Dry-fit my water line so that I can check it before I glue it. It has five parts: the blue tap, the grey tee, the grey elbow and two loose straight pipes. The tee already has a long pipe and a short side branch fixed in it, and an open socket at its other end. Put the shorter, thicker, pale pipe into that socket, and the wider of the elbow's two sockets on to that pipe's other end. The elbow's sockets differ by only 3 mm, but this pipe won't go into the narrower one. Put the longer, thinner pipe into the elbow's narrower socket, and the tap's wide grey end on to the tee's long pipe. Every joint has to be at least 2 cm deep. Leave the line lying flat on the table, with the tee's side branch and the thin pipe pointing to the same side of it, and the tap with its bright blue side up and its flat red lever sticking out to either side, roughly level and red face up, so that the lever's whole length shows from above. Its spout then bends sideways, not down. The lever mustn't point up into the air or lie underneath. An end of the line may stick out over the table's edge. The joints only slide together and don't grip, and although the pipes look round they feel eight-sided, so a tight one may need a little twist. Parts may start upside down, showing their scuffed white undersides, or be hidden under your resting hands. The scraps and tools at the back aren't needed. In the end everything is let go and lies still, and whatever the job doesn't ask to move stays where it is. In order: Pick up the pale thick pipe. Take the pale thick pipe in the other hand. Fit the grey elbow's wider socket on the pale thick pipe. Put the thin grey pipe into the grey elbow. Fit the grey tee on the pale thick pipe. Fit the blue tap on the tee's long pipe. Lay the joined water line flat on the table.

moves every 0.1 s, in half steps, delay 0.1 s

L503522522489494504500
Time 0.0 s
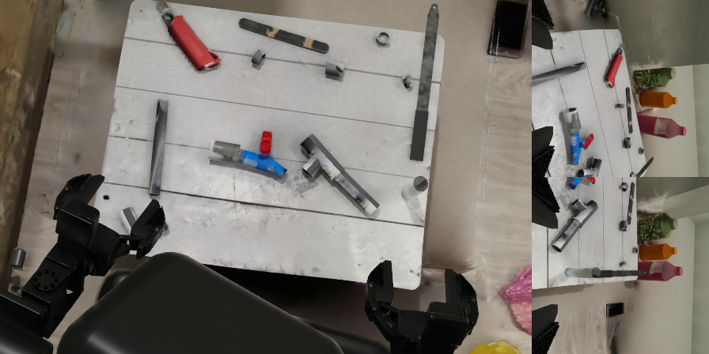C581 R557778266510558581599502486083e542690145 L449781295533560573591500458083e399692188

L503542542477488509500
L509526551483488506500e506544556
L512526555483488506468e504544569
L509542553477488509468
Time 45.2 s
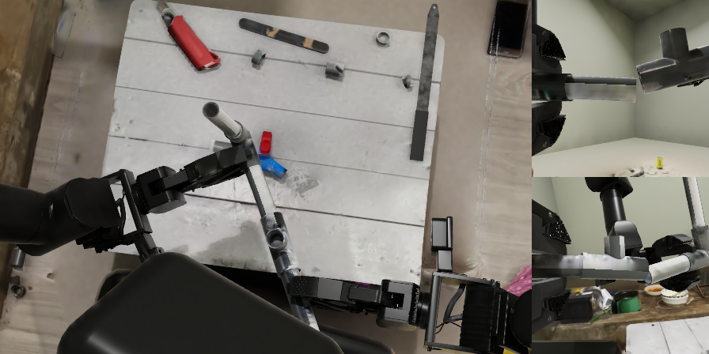C581 R508754254403520516517597484026e585697185 L496762302593485534515599505030e400694272

R508512507
R502508508e508496521
R498504509e508496517
R501510504
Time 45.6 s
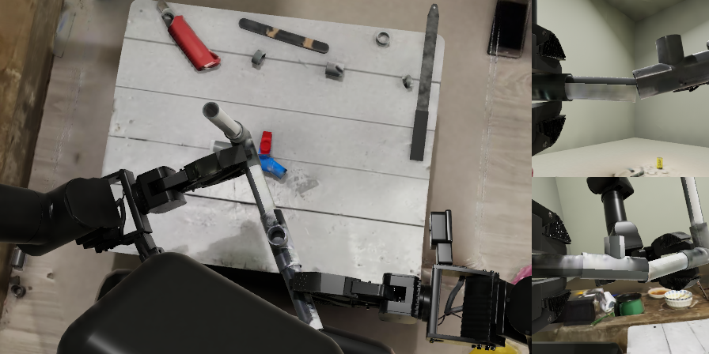C581 R508756255403518514515597483026e586697190 L496762302593485534515599505030e400694272

R502514502
R502514502
R502514502
R503514505
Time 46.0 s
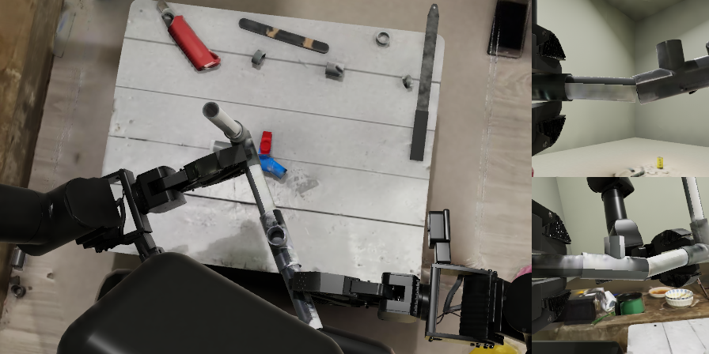C581 R508757255402517514515598484026e586698191 L496763302593485534514599505030e400694272

R502514510
R502516508506500501490
R503520505511498502490
R503522505513500501490
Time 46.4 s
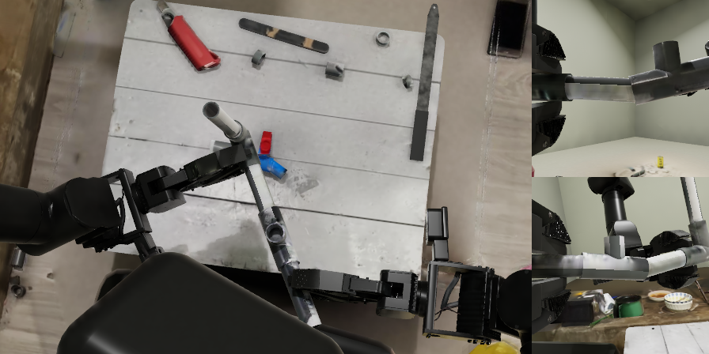C581 R508759256402514514512598488026e585699193 L495763303593485534514599505030e400694272

R503522505513500501490
R503522504515500503490
R503522504515498503490
R503520504513498501490
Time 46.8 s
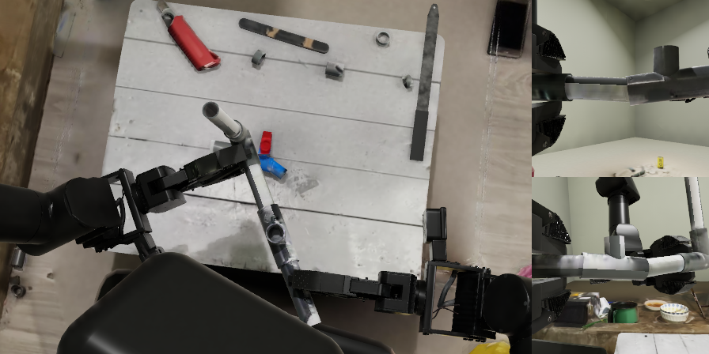C581 R508762257401508514508600498026e584700194 L496763302593485534514599505030e400694272

R503518504515500501490
R501518504517500505490
R501518504518498506490
R500510508511500502490
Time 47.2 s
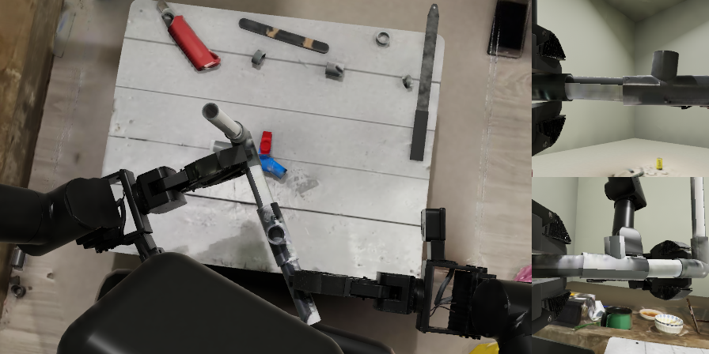C581 R508764258401504514505599509026e583701196 L496762302593484534515599505030e400694272

R496502511
R496498509
R496498511
R497498515
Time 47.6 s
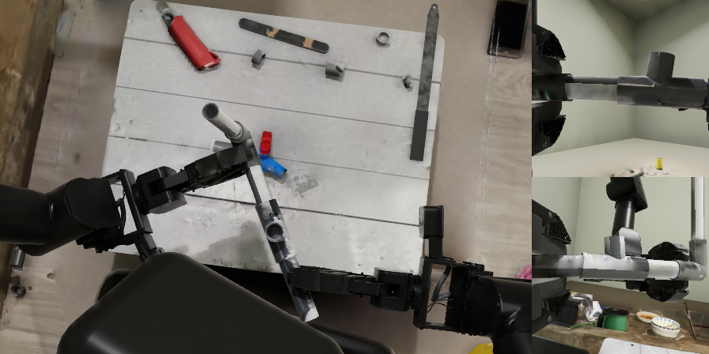C581 R507765259401503514505599511026e582702197 L496762302593484534515599505030e400694272

R497500513
R496502511
R496502511
R496500511
